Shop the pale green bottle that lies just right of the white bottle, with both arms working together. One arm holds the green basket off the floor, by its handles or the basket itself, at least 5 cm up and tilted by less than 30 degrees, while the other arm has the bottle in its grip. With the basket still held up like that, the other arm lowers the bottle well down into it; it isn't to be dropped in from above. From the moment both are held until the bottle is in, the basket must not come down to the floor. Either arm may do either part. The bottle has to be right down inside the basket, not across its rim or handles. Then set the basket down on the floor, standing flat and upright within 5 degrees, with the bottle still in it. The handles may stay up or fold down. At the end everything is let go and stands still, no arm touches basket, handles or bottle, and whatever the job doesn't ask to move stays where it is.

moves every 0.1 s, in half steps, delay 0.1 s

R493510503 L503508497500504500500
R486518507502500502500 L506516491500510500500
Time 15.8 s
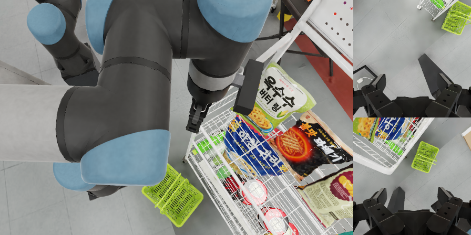C570 R511612297497600499466498406085 L469611413500600500465500406085

R479528510501500504500 L507524487500514500500
R473534512501500506500 L509532486500516500500
R470538516501500506500 L508536483500518500500
R468538515503502507500 L508538483500518500500
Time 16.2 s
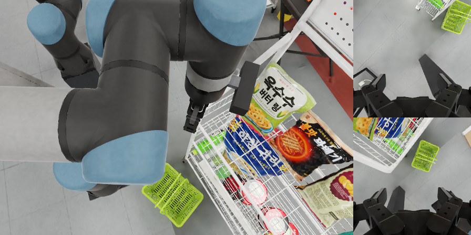C570 R510614298497600499466498406085 L470613413500600500462500408085

R466538517503502507500 L508538483500518502500
R464538517503502507500 L508538483500520502500
R464540517502500509500 L508538483500520502500
R464540515500500508500 L508540481500520502500
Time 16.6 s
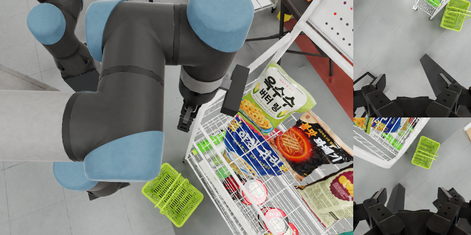C570 R506619300494600500465498406085 L472617410501600500454500411085

R464540515500500508500 L508540481500520502500
R464540515501500506500 L508540481500518500500
R470532514 L505534485500516500500
R470532514501500506500 L505534485500516500500
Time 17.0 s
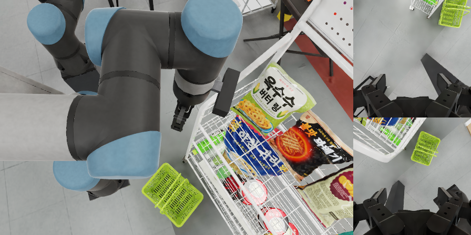C570 R502623302491600500466497406085 L473621408501600500447500415085

R468532514501500506500 L505534485500516502500
R466534513503502507500 L505536485500516502500
R464536515503502507500 L506538483500518502500
R464538515503502507500 L506538483500518502500
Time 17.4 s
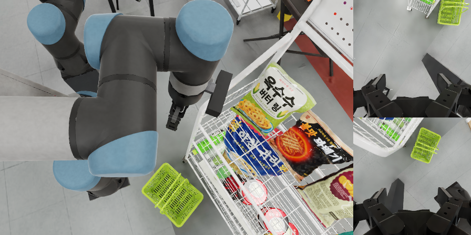C570 R499626303489599500465496406085 L474624407501600500443500418085

R464538515500500508500 L506540481500518500500
R464538515500500508500 L506540481500518500500
R468534514501500506500 L505536485500516500500
R466534513501500506500 L505536485500516500500
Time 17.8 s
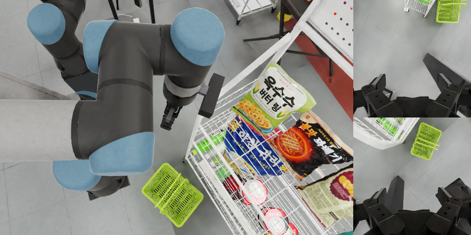C570 R495631305486599501465496406085 L475628404501600499436500423085

R466534513501500506500 L505536485502516502500
R466536513501500506500 L506536483502516502500
R464538515500500508500 L506538483502518502500
R464538515502502509500 L506538483502518500500
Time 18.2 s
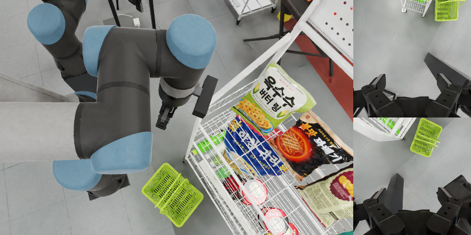C570 R492635306483599501465495406085 L476632403501600499431501427085

R464538515502502509500 L506540483502518500500
R464540515502502509500 L506540483500518500500
R466536513501500506500 L503536484500516500500
R466536513500500508500 L503536484500516502500
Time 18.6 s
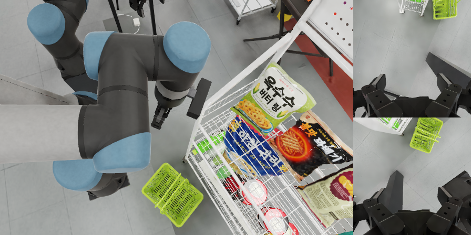C570 R488639308480598502465495407085 L478635400502600500426501433085

R466536513500500508500 L504536482502516502500
R466538513500500508500 L504538482502516502500
R464540515502502509500 L504538480502518500500
R464542515502502509500 L504540482502518500500
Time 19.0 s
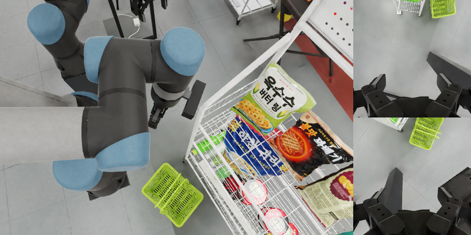C570 R484643309478597502465494407085 L479639398502600500422501437085

R464542515502502509500 L506540483502518500500
R464542515502502511500 L506540483502518500500
R466542513502500511500 L506538483500518500500
R466542513502500511500 L504538482500516500500
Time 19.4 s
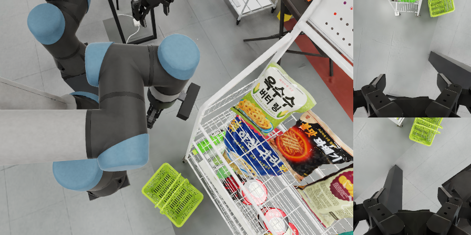C570 R481647311475597503464494407085 L480643396502600500418502443085

R466542513502500511500 L504538482500516502500
R466542513502502511500 L504538482502516502500
R466542513502502511500 L504538480502516502500
R466542515502502511500 L504538480502516502500
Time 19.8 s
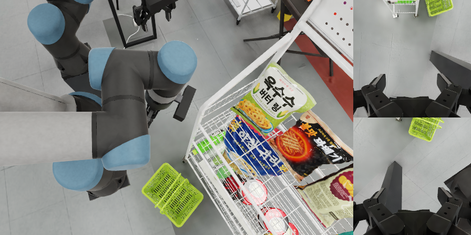C570 R477652313471596504464493407085 L481647394503600500414502449085

R464542515502502511500 L504538480502516500500
R464542515502500511500 L504538482500516500500
R464542513502500511500 L504538482500516500500
R466544513502502511500 L502538482500516500500
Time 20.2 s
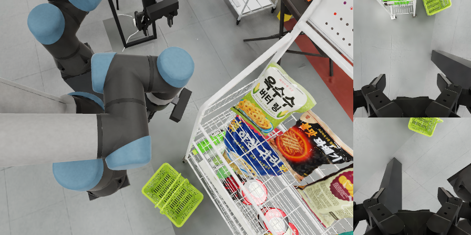C570 R474656314467594505464492407085 L482651392503600500411502455085

R466544513501502513500 L502538482500516500500
R466544513501502513500 L502538480502516502500
R466544513501502513500 L502538480502514502500
R464542513501502513500 L502538480502514502500
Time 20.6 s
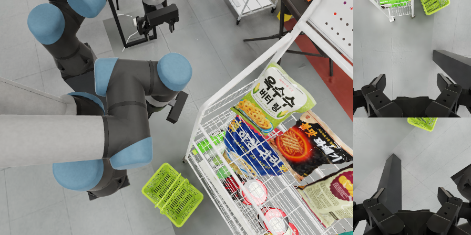C570 R470661316463593506464491407085 L483654389503600500408503460085

R464542513502502511500 L502538482500514500500
R464542513502502511500 L502538482500514500500
R466542513502502511500 L502538482500514500500
R473534510502502511500 L501530486500512500500
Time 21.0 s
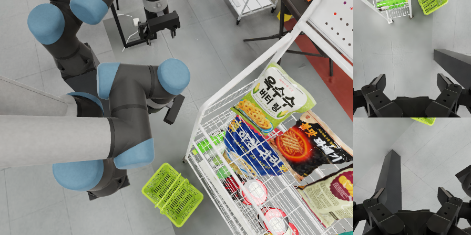C570 R467666317460591507463491408085 L484658387503600499406503466085

R472534508502502511500 L501530486500512502500
R472534508502502511500 L500530484500512502500
R467536509502502511500 L500532482500512502500
R467538511501504513500 L500536482500514502500
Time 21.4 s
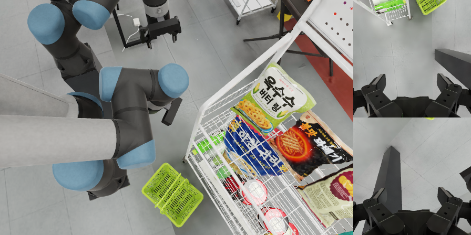C570 R464670319456590508463490408085 L485661385504600499405503470085

R465540511501504513500 L500536480500514502500
R465540511501504513500 L500538480500514500500
R463542510501504513500 L500538480500514500500
R463542510501504513500 L500538480500514500500
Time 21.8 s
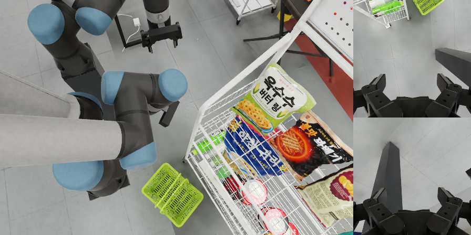C570 R461674320452587509462489408085 L486665382504600499403503476085

R463542508503504515500 L500540480500514502500
R463542508503504515500 L501540478500516502500
R463540508503504515500 L499542477500516502500
R463540508503506515500 L499542475500516502500
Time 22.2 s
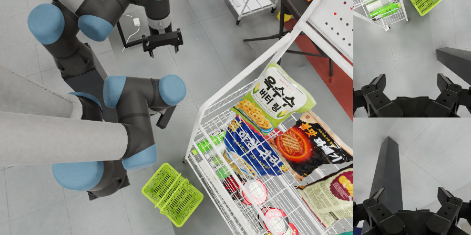C570 R457679321448585511461488409085 L487669380504600498402503481085

R464540506502506517500 L499542475500516502500
R464540506500506516500 L499542475500516500500
R464540506500506516500 L499542475500516500500
R464540506501506515500 L499542475500516500500
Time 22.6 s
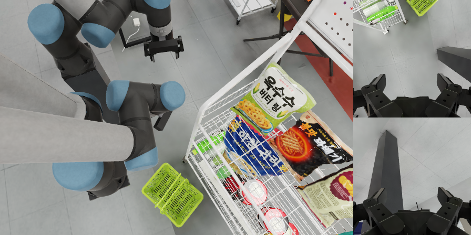C570 R453684322443581513460486409085 L487673377504600497401503488085

R466538505501508515500 L499542475500516502500
R469538503503510515500 L499544475498516502500
R471536502502510517500 L498544473498516502500
R471536500502510517500 L498544473498516502500
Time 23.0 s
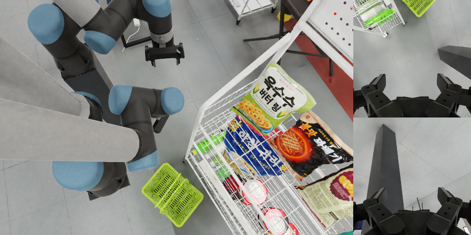C570 R450688323439578515458484411085 L488678373504600497400504494085

R473536500502510517500 L498544473498516502500
R473536500500510516500 L498544473498516502500
R473536500500510516500 L498544473498516502500
R477530501501510515500 L497538477500514502500
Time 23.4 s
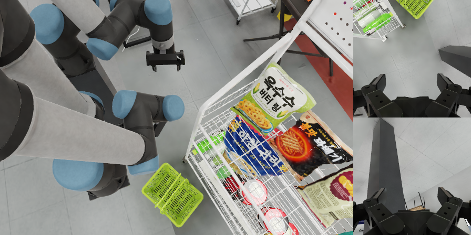C570 R448692323435574518456482412085 L489683370504600495400504501085

R484530499501510515500 L497538477498514502500
R489530495501512515500 L495538474498514502500
R493530494501512515500 L496540472498516502500
R495532493501514515500 L496542472498516502500
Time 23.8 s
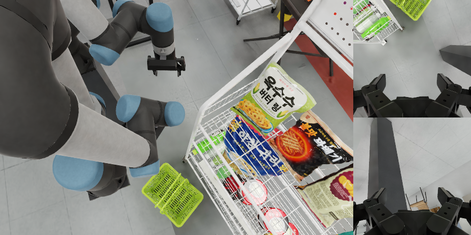C570 R446696323432570521453480414085 L489686367504600494400504506085

R498532491501514515500 L496544471498516502500
R498532491501514515500 L496544471498516502500
R498532491501514515500 L496544471498516502500
R503534488501514515500 L496544471496516501500
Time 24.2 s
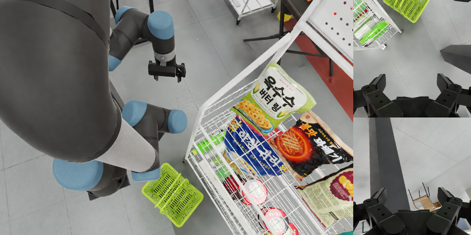C570 R446700322429566525449478417085 L489691363503600492401504513085

R507534487501514513500 L496542471496516501500
R512536484501514513500 L499542469496516501500
R514536483502516511500 L499540469496516501500
R516538481502516511500 L499540469496514501500
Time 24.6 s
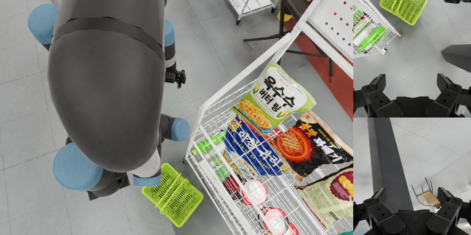C570 R447704320427562530446475420085 L490696359502600490402504519085

R517538479504516511500 L499540467496514501500
R519538480503516513500 L499540467496514501500
R514528485502512511500 L499532475496512499500
R514528483502512509500 L499530475496512499500
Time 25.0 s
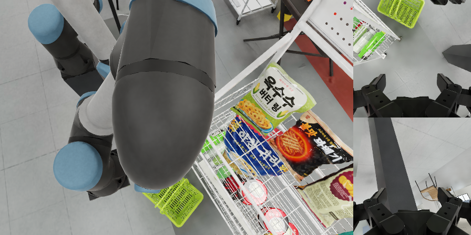C570 R450708318427559535442474423085 L490700356502599489403505524085

R514528483503512507500 L499530475496510499500
R514530481503512507500 L500532473496512501500
R517534479503514507500 L500534471496512501500
R517534477503514507500 L499534469496512501500
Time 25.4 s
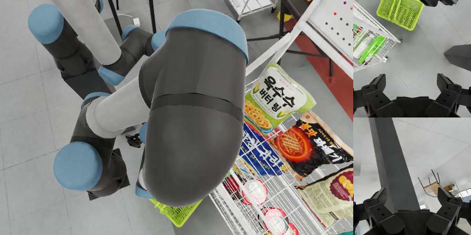C570 R452712316427556540438473426085 L490704353502599487404506529085

R518536475503514507500 L499534469496512501500
R518536475503514507500 L499534469496512501500
R518536475503514507500 L499536469496512501500
R518536475503514507500 L499536469496512501500
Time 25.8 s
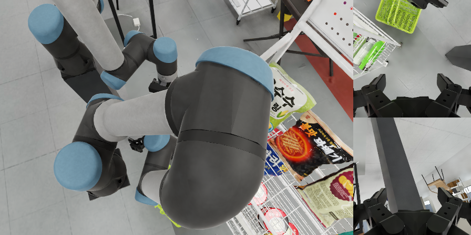C570 R455717313428554545435472430085 L490708349501599485406506533085

R518536475503514507500 L499536469496512501500
R516536475501514504500 L497536469496512501500
R516536475501514504500 L497536469494512501500
R516536475501514504500 L497538469494512501500
